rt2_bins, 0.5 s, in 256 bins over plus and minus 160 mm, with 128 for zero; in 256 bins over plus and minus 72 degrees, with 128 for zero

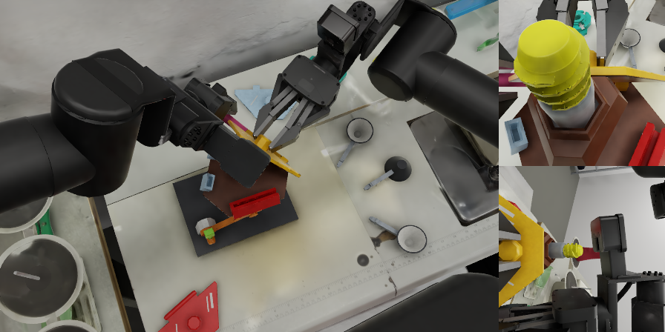R 382 -84 201, -44 88 -19, 89 46 4, 22. L 454 -37 172, 27 -40 -88, -38 79 -48, 24. Camera 148 47 799, 32 -14 -94, -39 -92 0

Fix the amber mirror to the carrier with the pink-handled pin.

0 128 128 128 128 128 128 255 124 134 142 128 128 128 187
